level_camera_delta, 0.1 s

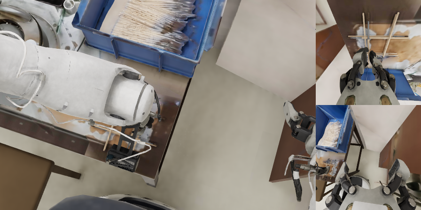R 301 713 167, 13 60 79, 99 2 -17, 120. L -54 948 187, 4 100 -1, -95 4 31, 3. Camera 996, 0 97 24, 100 0 0

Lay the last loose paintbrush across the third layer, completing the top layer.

L507505498500499499497
